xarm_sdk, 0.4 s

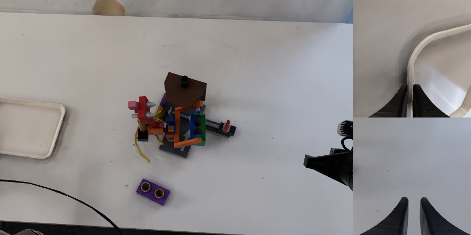R 227 -317 249, 61 -8 -79, -10 -99 2, 12. L 266 550 23, 50 -31 -81, 84 -7 54, 6. Camera -1 -14 873, 43 4 -90, 6 -100 -2
right.set_servo_cartesian([226.6, -316.7, 249.0, 178.8, -37.8, -5.2])
right.set_gripper_position(100)
left.set_servo_cartesian([265.6, 549.6, 23.4, 146.1, 12.9, 76.6])
left.set_gripper_position(49)

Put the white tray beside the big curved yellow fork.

right.set_servo_cartesian([226.6, -316.7, 249.0, 178.6, -37.7, -5.1])
right.set_gripper_position(92)
left.set_servo_cartesian([266.4, 550.1, 52.2, 146.2, 12.4, 77.0])
left.set_gripper_position(0)
